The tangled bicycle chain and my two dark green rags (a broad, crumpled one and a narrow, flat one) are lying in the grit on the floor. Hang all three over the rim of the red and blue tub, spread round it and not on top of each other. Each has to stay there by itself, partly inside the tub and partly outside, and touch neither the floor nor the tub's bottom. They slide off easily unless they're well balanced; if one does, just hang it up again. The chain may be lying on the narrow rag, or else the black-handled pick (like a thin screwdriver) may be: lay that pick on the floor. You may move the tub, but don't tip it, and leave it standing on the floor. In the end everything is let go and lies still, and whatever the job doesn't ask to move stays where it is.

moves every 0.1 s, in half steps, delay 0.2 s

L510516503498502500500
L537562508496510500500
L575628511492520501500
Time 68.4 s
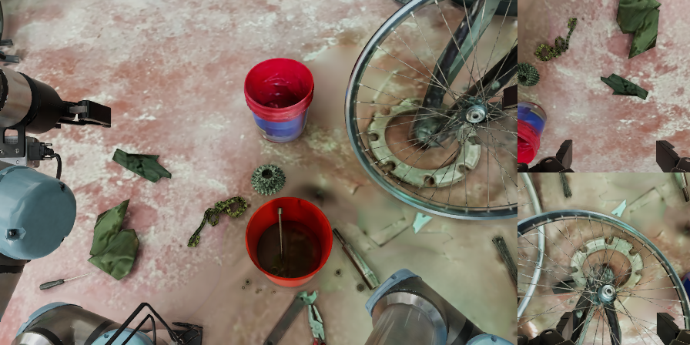C560 R603618344503588548400501505087 L416621349500588547400498502087

L613704504486532501500
L598680499488530501500
L615726480484536501500
L621758454482542501500
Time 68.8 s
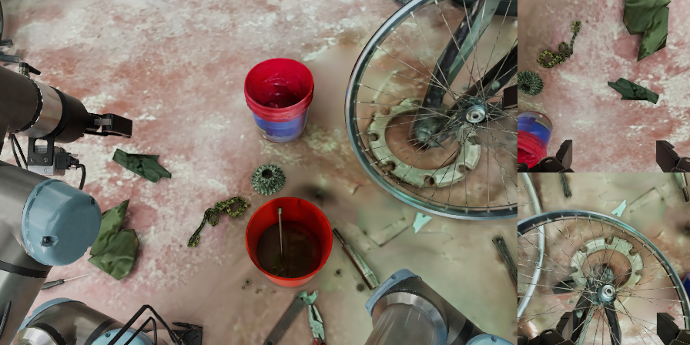C560 R603618344503588548400501505087 L423634350503590544400498509087

L597712455486534501500
L596736431484538503500
L580734414484538503500
L559684428486530503500
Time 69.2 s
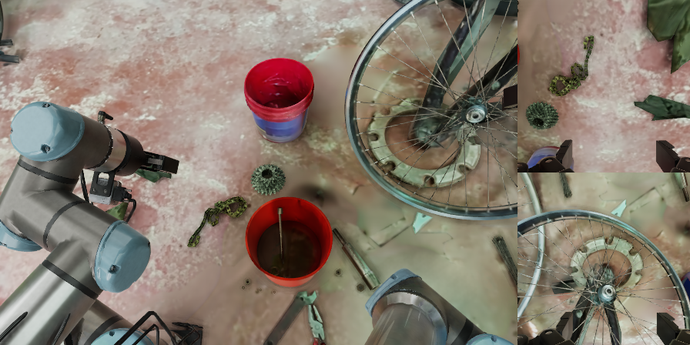C560 R603618344503588548400501505087 L436661347509592538403499525087

L547670423488530503500
L532630436490524503500
L519592453494516502500
L512558469496510502500
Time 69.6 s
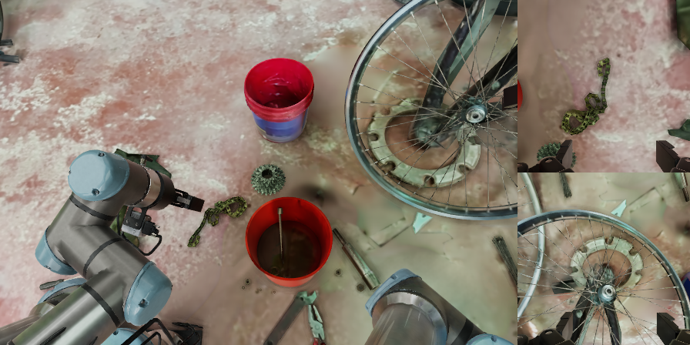C560 R603618344503588548400501505087 L445685338512594531407500538087

L505532484498506500500
L503516492
L502508496
L502504498
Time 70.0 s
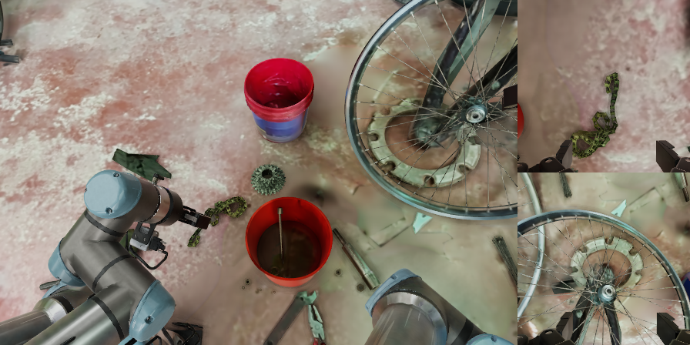C560 R603618344503588548400501505087 L446694333513595528409500542087

hold
hold
hold
hold
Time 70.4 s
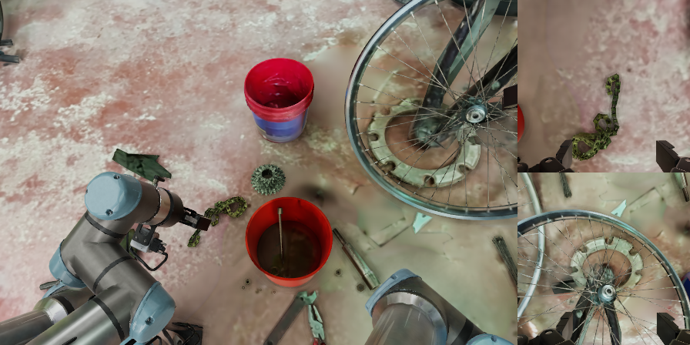C560 R603618344503588548400501505087 L447694333514595528410500543087

L496510496496500502461
L493520492490498505461
L491532489486498507461
L489538487485498509490
L489542485483498509469
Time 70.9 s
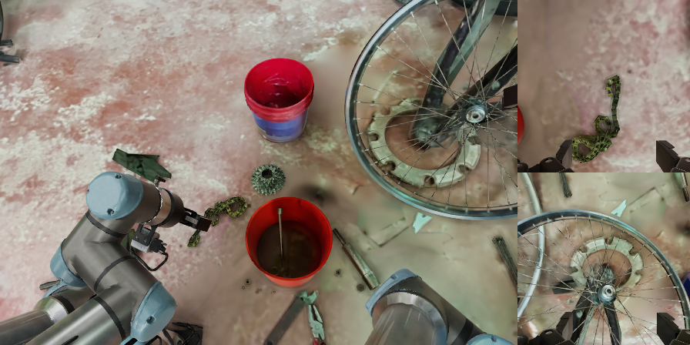C560 R603618344503588548400501505087 L446696332513596527410500543083

L489544485483498509483
L491534489486500507500
L491534489486500507500
L491536489486500507500
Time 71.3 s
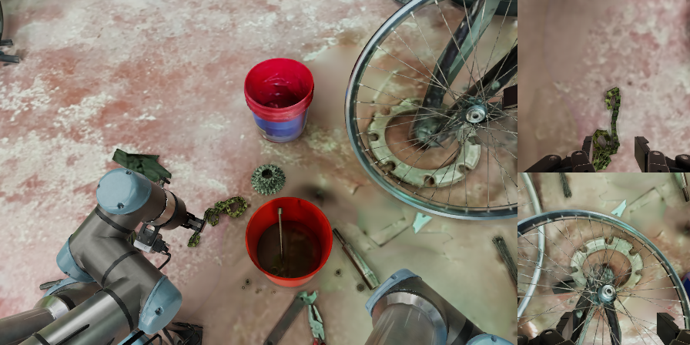C560 R603618344503588548400501505087 L445701331509598520410500543048

L489538487484500507500
L489542487482498507500
L489542487482498507500
L491540487482498507500
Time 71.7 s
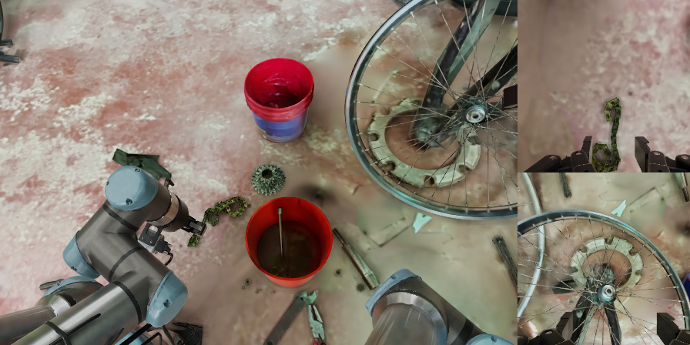C560 R603618344503588548400501505087 L444705329506599514410500543048

L491534489486498507500
L493532490490500505500
L495530492492500505500
L496528494494500502500
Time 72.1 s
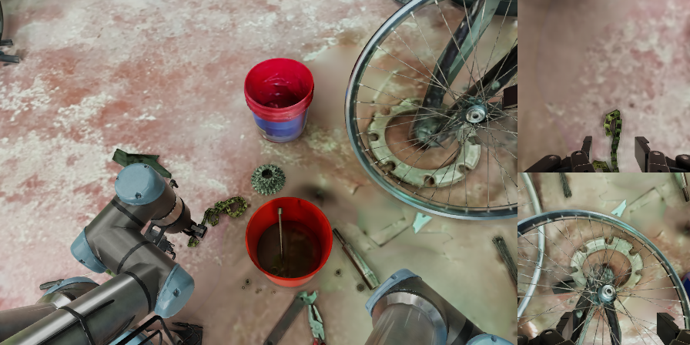C560 R603618344503588548400501505087 L443710327503600507409500542048

L496528494
L496526494496500502500
L496524496
L496522496496500502500
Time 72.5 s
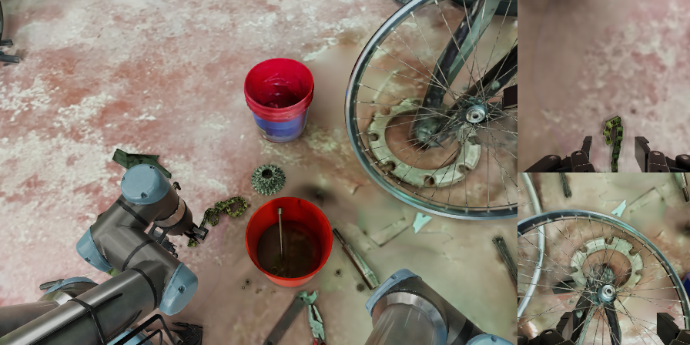C560 R603618344503588548400501505087 L443714326502600504409500542048

L496520496
L498518496
L498516498
L498514498498498500500
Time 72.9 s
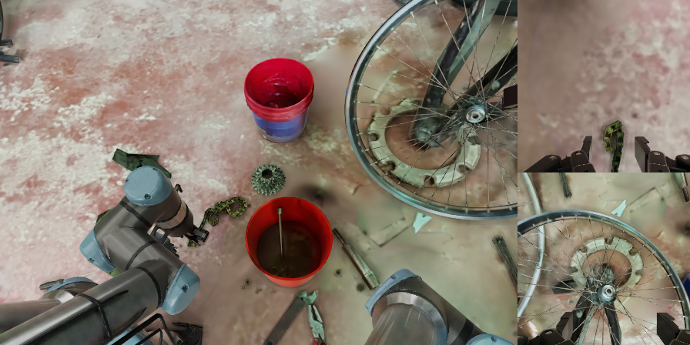C560 R603618344503588548400501505087 L442716326501600503410500543048

L498512498
L498510498
L498510498498498502500
L498510498
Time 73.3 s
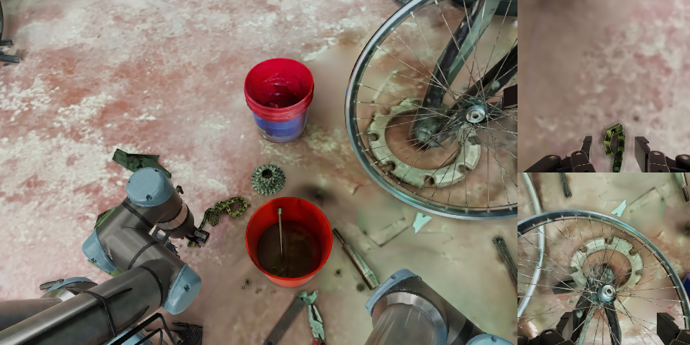C560 R603618344503588548400501505087 L442718326501600502409500542048

L498508498
L498508498
L498508500
L498508500
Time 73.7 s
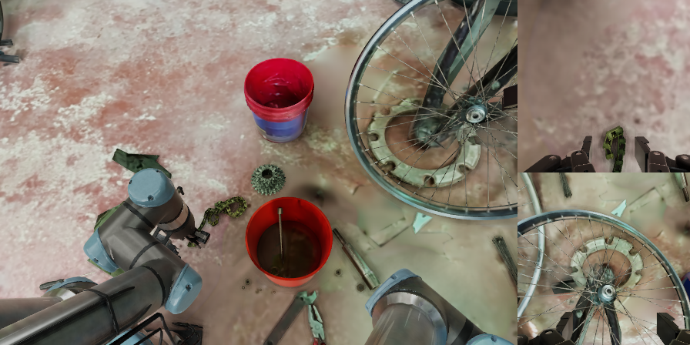C560 R603618344503588548400501505087 L442719325500600501409500542048

L498508500498500500500
L498508500
L498508498
L498508498
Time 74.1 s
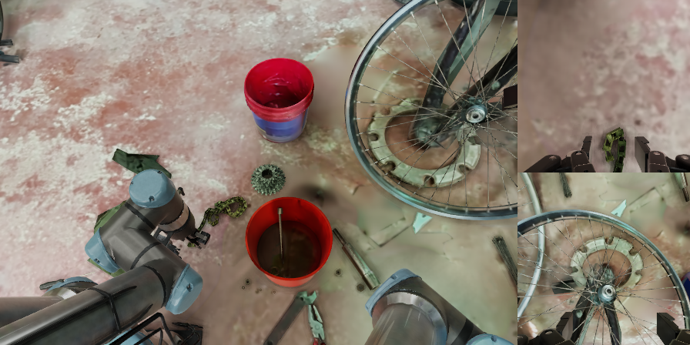C560 R603618344503588548400501505087 L442720325500600501409500542048

L498506500
L498504500
hold
hold
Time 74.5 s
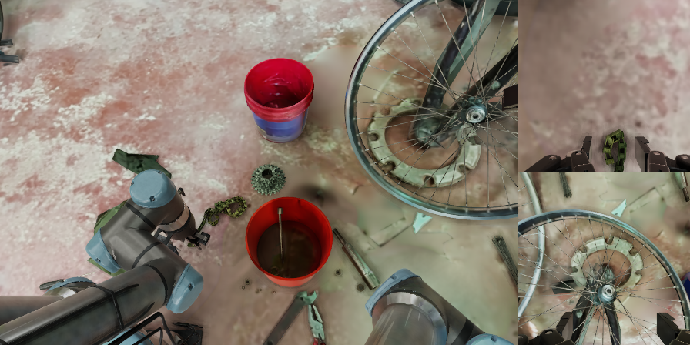C560 R603618344503588548400501505087 L442721325500600500409500542048

hold
hold
L500502500
L500504500
L500504500
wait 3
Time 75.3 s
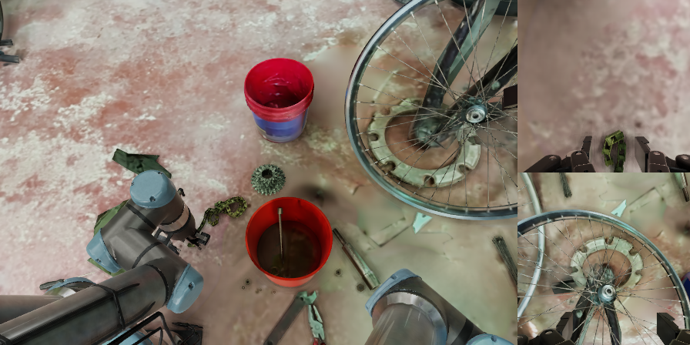C560 R603618344503588548400501505087 L442722325500600500409500542048

hold
L500500500500500500460
L500500500500500500460
L500500500500500500460
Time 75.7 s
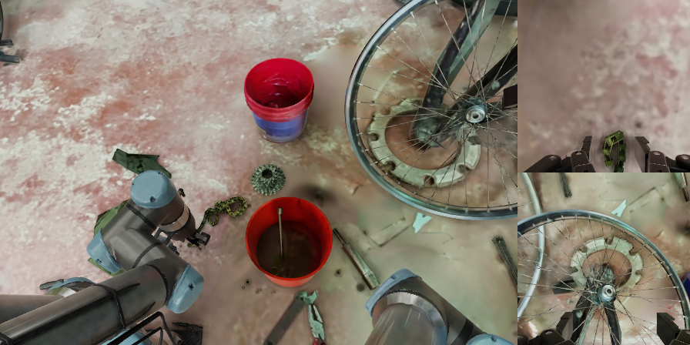C560 R603618344503588548400501505087 L442722325500600500409500542048

hold
L500500500500500500460
L500500500500500500472
L500500500500500500475
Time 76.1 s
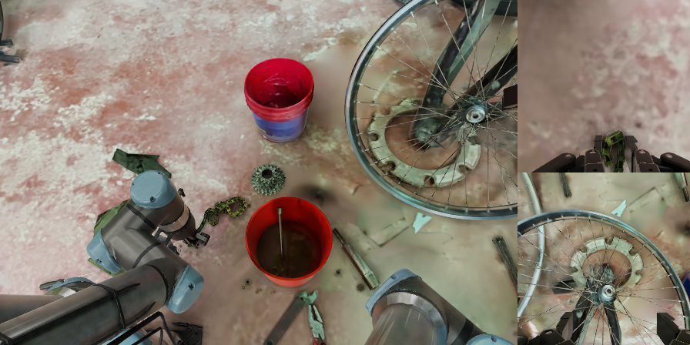C560 R603618344503588548400501505087 L442722325500600500409500542026

L500500500500500500475
L500500500500500500475
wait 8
L511454507
L523410516
L534366524
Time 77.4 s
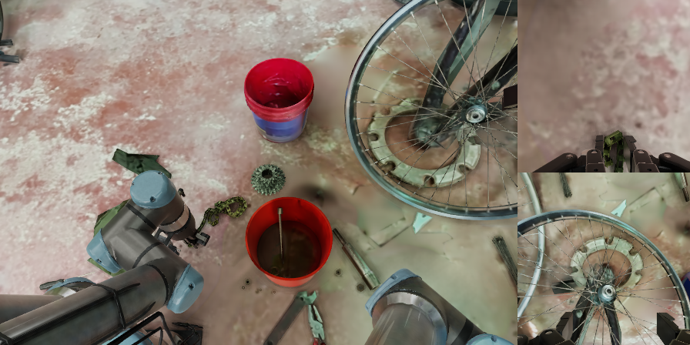C560 R603618344503588548400501505087 L441722325500600500409500542025

L542338529
L544322531
L534360524
L534356524500502500490
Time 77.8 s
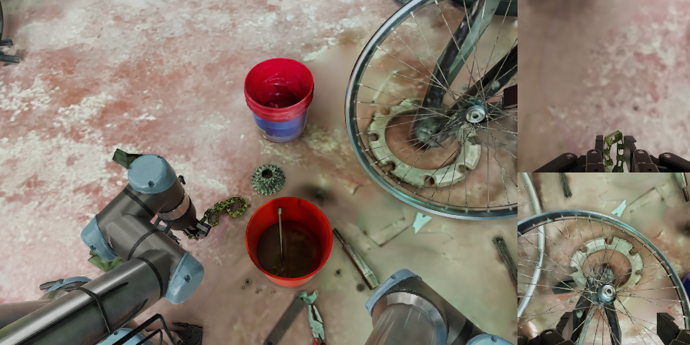C560 R603618344503588548400501505087 L445709328500600500409500542025

L534354528
L536340536
L539328545
L529364538
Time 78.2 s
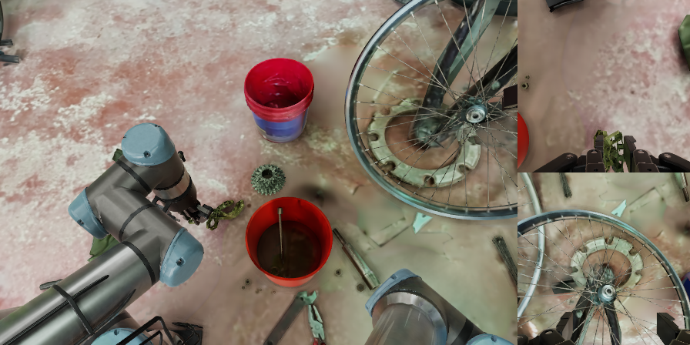C560 R603618344503588548400501505087 L449691331500600500409500542025

L529362542
L524360553500484500490
L523348567500468500490
L519338579500454500490
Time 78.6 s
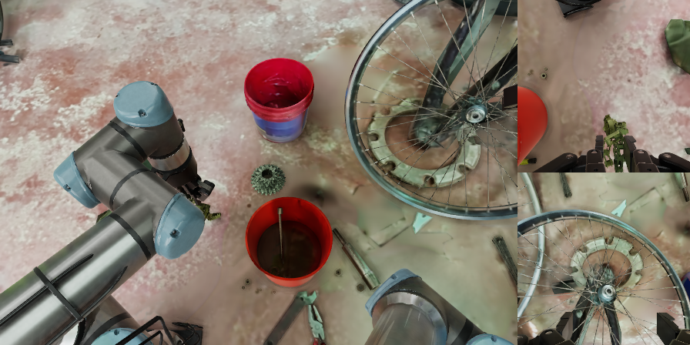C560 R603618344503588548400501505087 L453673336500600500409500542025

L514374565500460500490
L513372569500454500490
L511368573500450500490
L512356583500444500490
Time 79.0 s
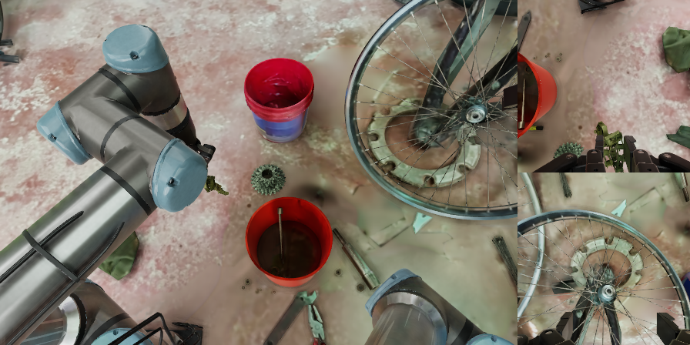C560 R603618344503588548400501505087 L456656344500600500404500528025

L512344591500438500490
L509378572500452500490
L509374574500450500490
L507410552500464500490
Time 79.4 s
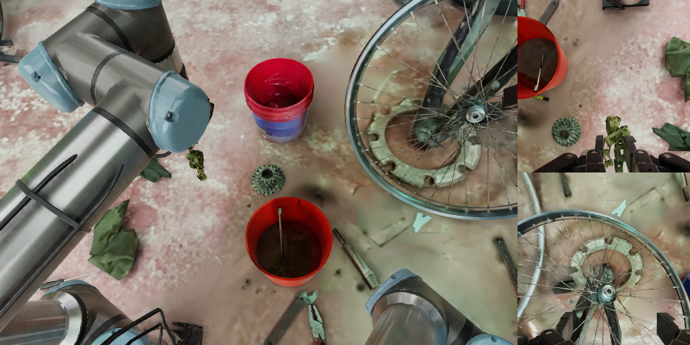C560 R603618344503588548400501505087 L457639354500600499400500507025

L504436536500476500490
L503462520500486500490
L503480510500492500490
L500490506
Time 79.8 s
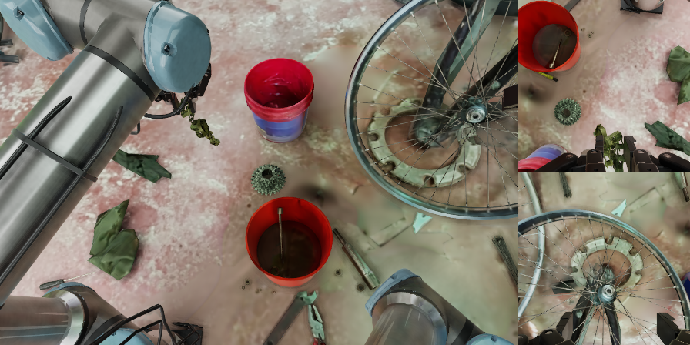C560 R603618344503588548400501505087 L458628360500600499400499490025

L500494502
L500498502
hold
hold
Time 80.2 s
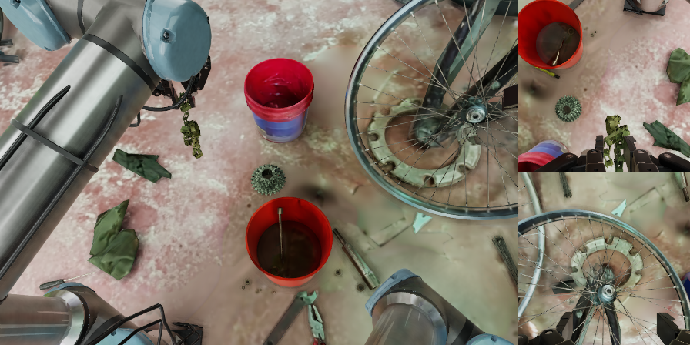C560 R603618344503588548400501505087 L458626361500600499401499488025

hold
hold
hold
hold
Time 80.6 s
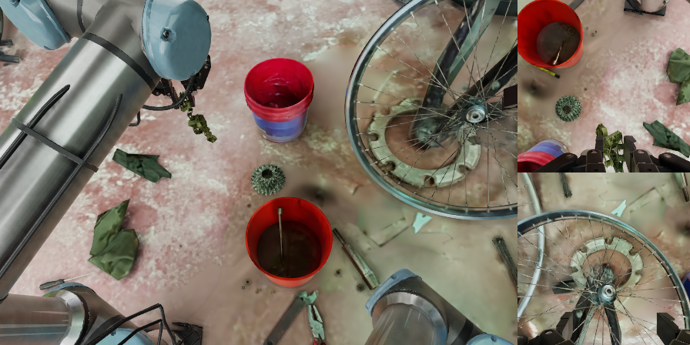C560 R603618344503588548400501505087 L458626361500600499401499487025

hold
hold
hold
hold
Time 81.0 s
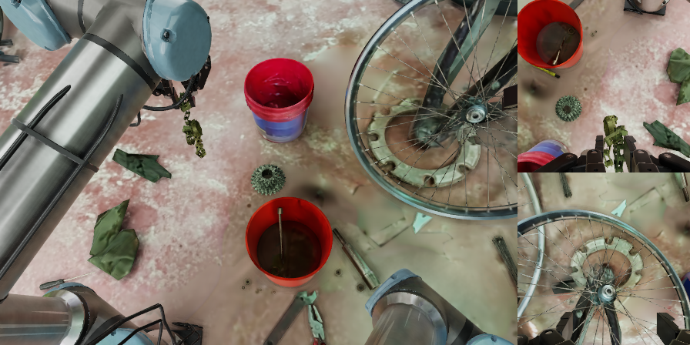C560 R603618344503588548400501505087 L458626361500600499401499488025

hold
hold
hold
hold
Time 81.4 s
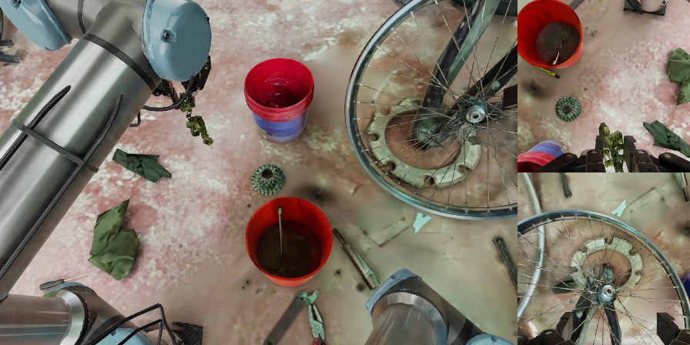C560 R603618344503588548400501505087 L458626361500600499401499488025

hold
hold
hold
hold
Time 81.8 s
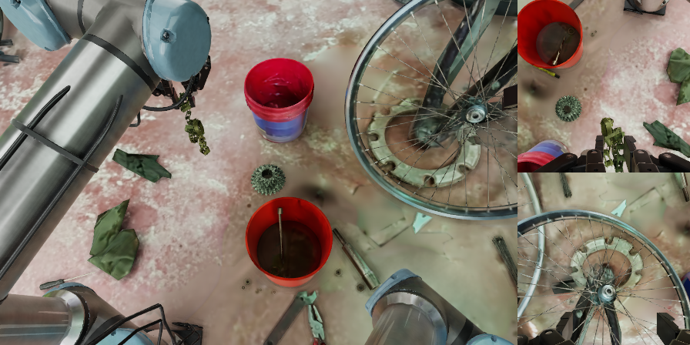C560 R603618344503588548400501505087 L458626361500600499401499488025

hold
hold
hold
hold
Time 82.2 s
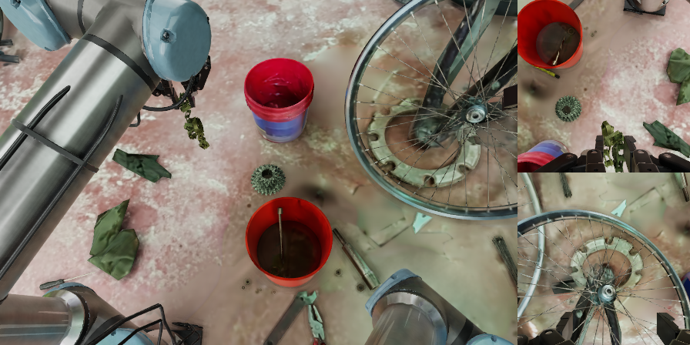C560 R603618344503588548400501505087 L458626361500600499401499488025

hold
hold
hold
hold
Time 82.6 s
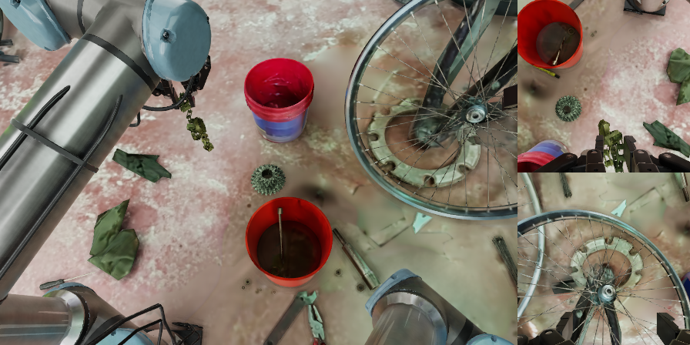C560 R603618344503588548400501505087 L458626361500600499401499488025

hold
hold
hold
hold
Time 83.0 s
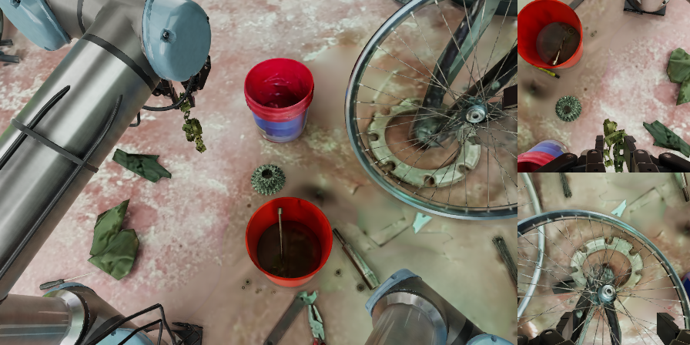C560 R603618344503588548400501505087 L458626361500600499401499488025

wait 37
L507496508500496498490
L528488528497486492490
L558476560495468484490
L591462600488448477490
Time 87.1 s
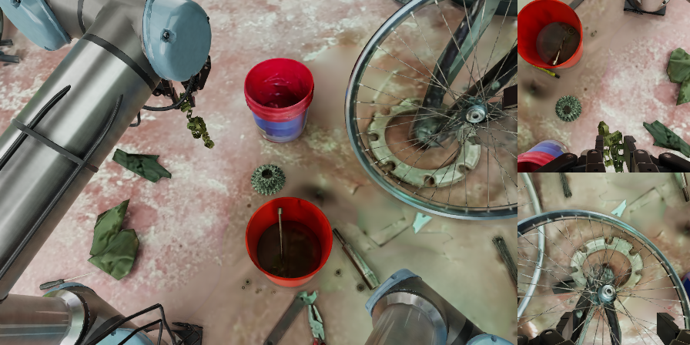C560 R603618344503588548400501505087 L458626362500600499401500487025

L620456642484430469490
L640454679477414463490
L650460706471404458490
L617472666476422468490
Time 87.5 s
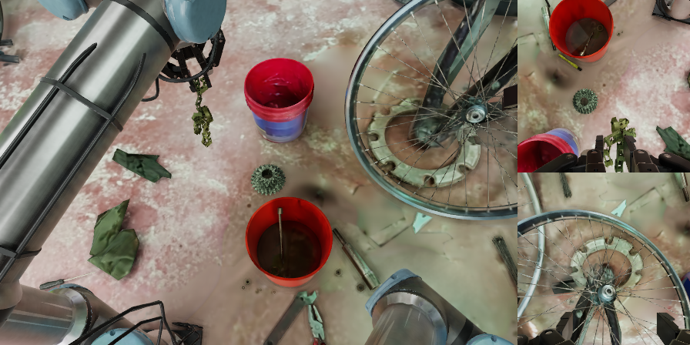C560 R603618344503588548400501505087 L468622372509600496405507469025

L614482675472420466490
L606492679468420466490
L601500688464418464490
L590508682464422464490
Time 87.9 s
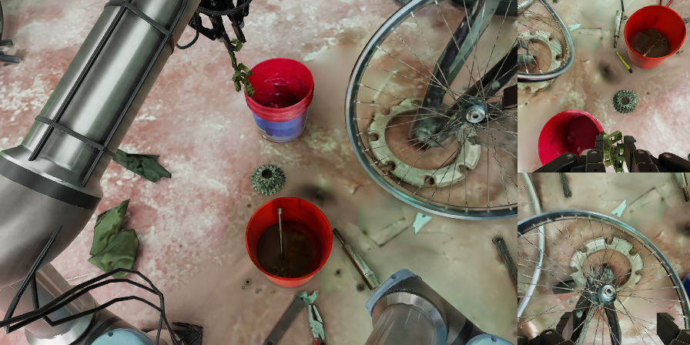C560 R603618344503588548400501505087 L484618394526596491424515437025

L573514659466432470490
L552514621472448476490
L531510580481466485490
L517506547489480491490
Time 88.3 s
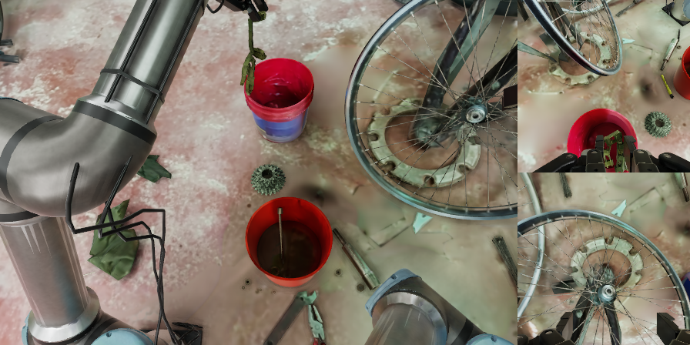C560 R603618344503588548400501505087 L496619415543590489451513414025

L508502526494490494490
L503502512498496498490
L500500506
L500500504500498500478
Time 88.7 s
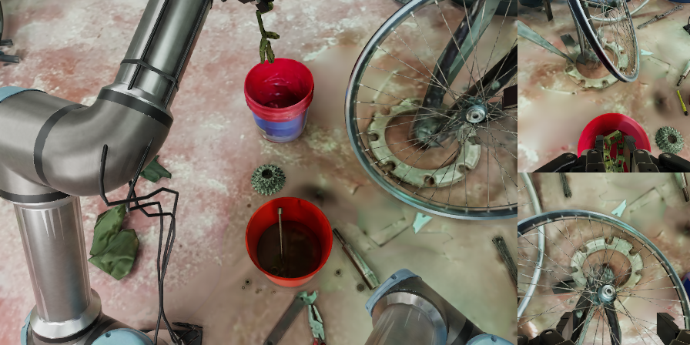C560 R603618344503588548400501505087 L499620422548587488461509408023

L500500502500500500485
L498500502500500500492
hold
hold
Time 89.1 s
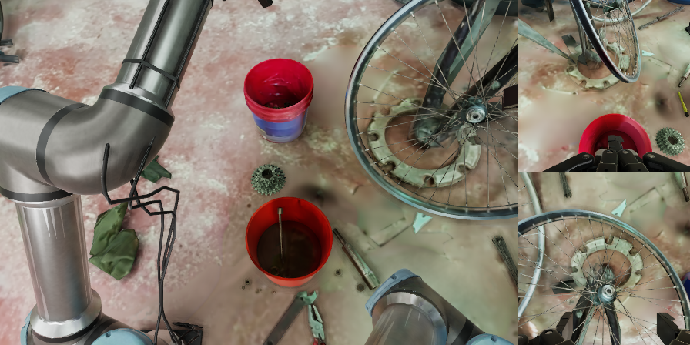C560 R603618344503588548400501505087 L499620423548587488461509408000

hold
hold
hold
hold
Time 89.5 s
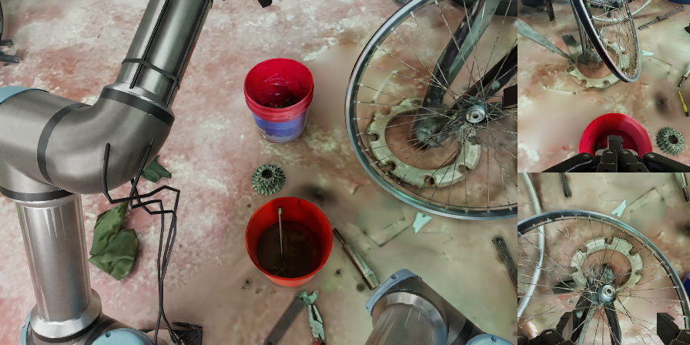C560 R603618344503588548400501505087 L498620423548587488461509408000

L502516502502504502500
L507558510511516509500
L513620519519536521500
L518684525530558534500
L520740527539578545500
L515702521531566538500
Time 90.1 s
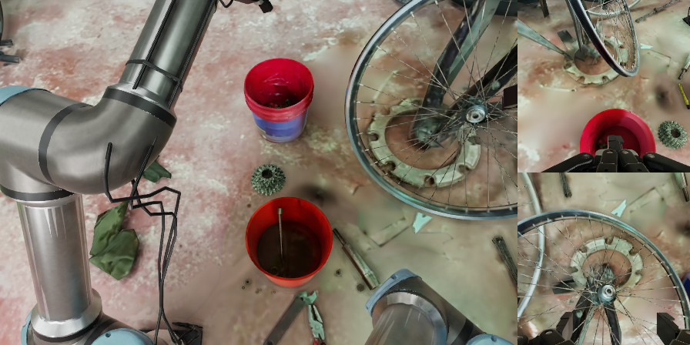C560 R603618344503588548400501505087 L499626424545589489455511411000

L511722517533576542500
L505726512531582546500
L500730506529586548500
L498712500527584546500
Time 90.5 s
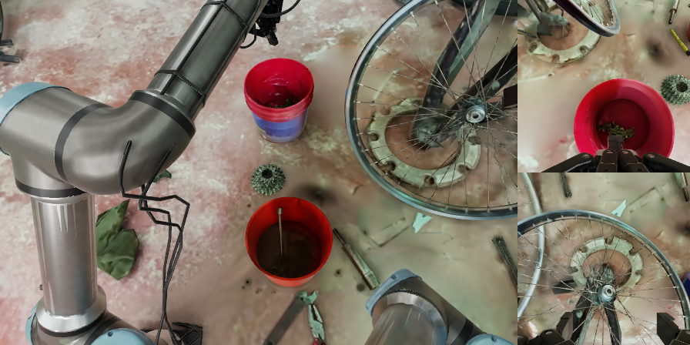C560 R603618344503588548400501505087 L501652427526596492429513431000

L496668496521568539500
L496612496514546527500
L498566496507528516500
L498536498503514510500
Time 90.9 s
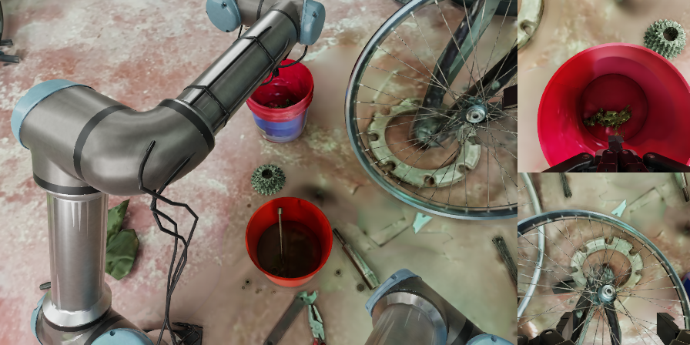C560 R603618344503588548400501505087 L501677428506600498409504459000

L500518498502506504500
L500510498
L502506498
L502502500
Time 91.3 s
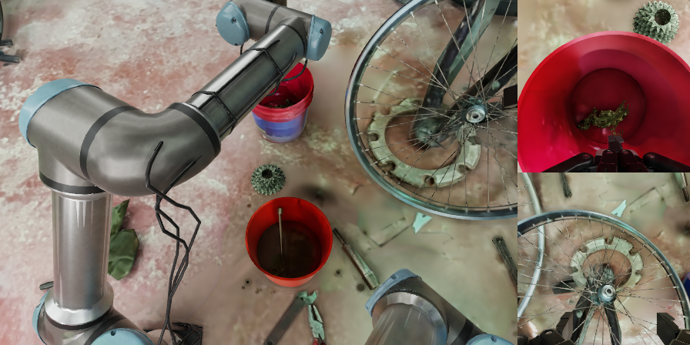C560 R603618344503588548400501505087 L500683428500600500406500467000

hold
L500496500
L500494500
L500496500
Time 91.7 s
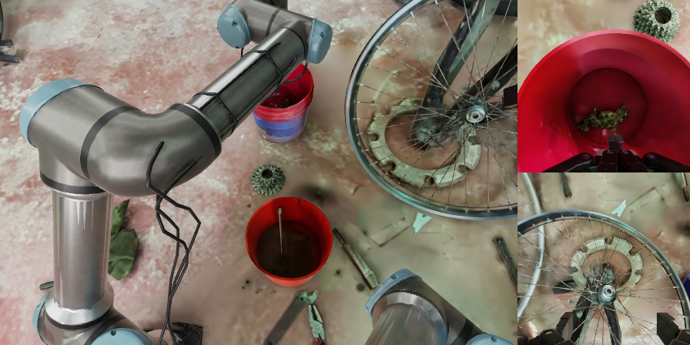C560 R603618344503588548400501505087 L500684427500600500405500467000

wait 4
L500500500498504500500
L500502500498510500500
L502506498500520500500
L504514498500534500500
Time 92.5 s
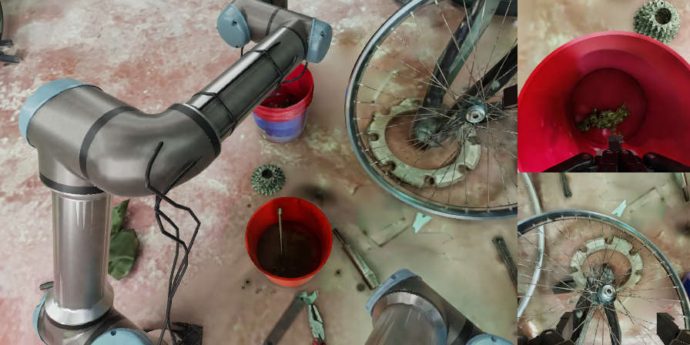C560 R603618344503588548400501505087 L501683427500600500405500468000

L506520496500546500500
L508526493500560502500
L510530493500570502500
L511534491500580502500
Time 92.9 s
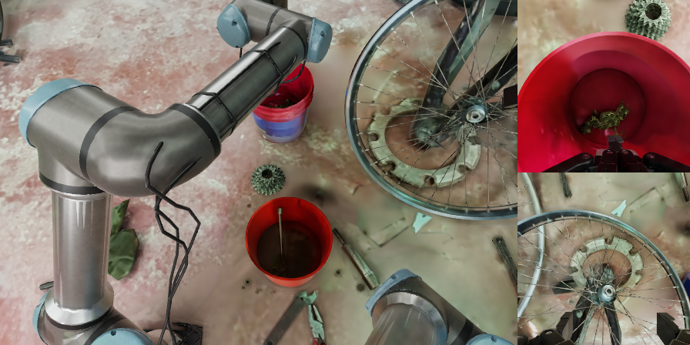C560 R603618344503588548400501505087 L501684427500600500402500479000

L511536491500586502500
L511538491500592500500
L511538489498594500500
L511540489498596500500
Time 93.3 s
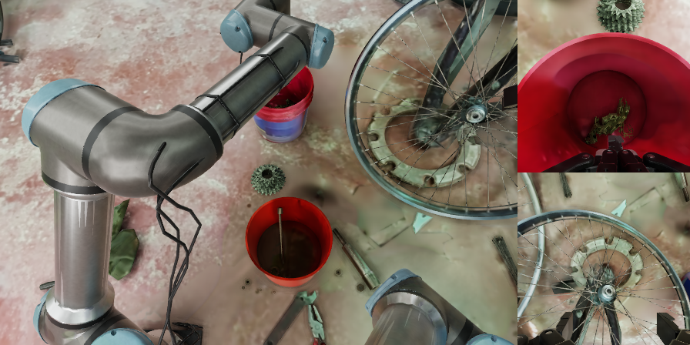C560 R603618344503588548400501505087 L502687426500600500401500511000

L513538489498594500500
L511538489500590502500
L511536489500584502500
L509532491500576502500
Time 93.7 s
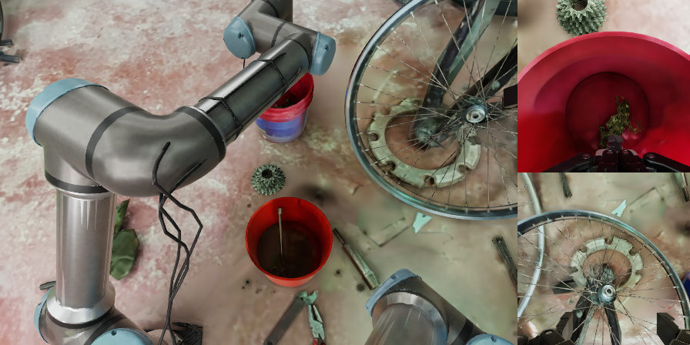C560 R603618344503588548400501505087 L504690425500600500413500549000

L507530491500566502500
L506524494500554500500
L504520496500540500500
L502516496500526500500
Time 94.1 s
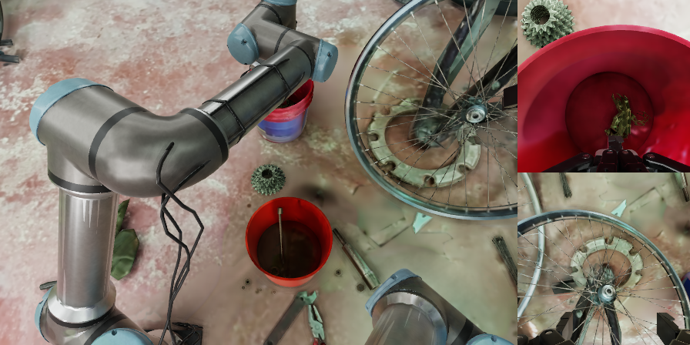C560 R603618344503588548400501505087 L505693424500600500433500574000

L502512498500516500500
L502510498498508500500
L502508498
L502508498
